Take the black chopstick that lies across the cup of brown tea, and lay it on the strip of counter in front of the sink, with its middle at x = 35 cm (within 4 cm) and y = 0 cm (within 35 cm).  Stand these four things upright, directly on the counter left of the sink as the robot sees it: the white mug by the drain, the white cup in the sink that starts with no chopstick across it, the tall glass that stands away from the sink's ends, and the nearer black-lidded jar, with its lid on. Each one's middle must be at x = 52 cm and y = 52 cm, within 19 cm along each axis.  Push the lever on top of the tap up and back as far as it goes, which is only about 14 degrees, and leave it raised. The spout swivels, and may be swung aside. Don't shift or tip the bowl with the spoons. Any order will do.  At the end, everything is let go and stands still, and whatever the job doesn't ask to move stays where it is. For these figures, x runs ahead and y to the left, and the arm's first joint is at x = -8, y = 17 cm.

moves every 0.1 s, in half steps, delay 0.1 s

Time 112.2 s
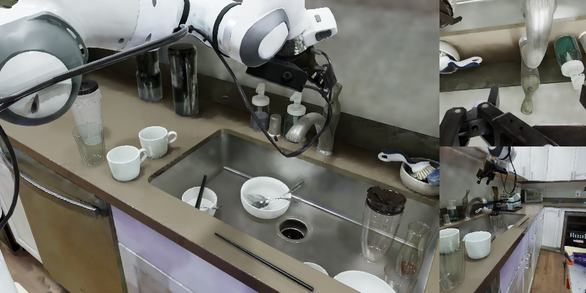C532 R557587455540582542428500569088e440533353

hold
R503502503
R505500504
R505500504
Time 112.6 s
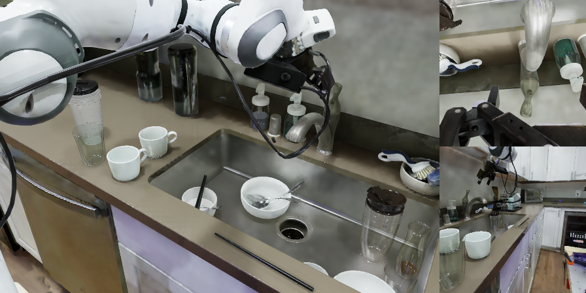C532 R556588455539582541428500569088e439532352

R505500504
R505500504
R505500504
R505500504
R505498504
R502518488494500505460
R500536471487500509460
R495558453481500513460
R494570442477498514460
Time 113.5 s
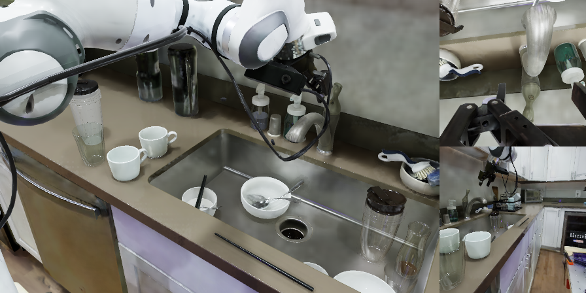C532 R556590453537584539428499570069e440532352

R493574433475498515468
R493578431473498515478
R494580427473498513488
R494580429473498513500
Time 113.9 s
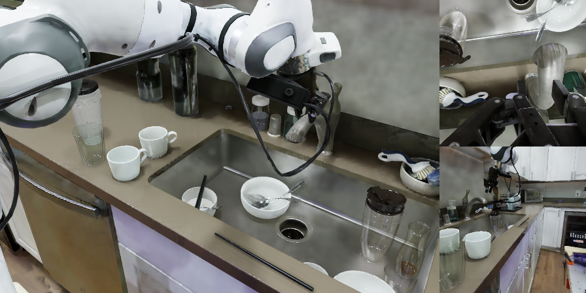C532 R554601445529591531428499570033e441533352

R496582430471496514500
R498584430468496516500
R499582433468496516500
R504584437468496516500
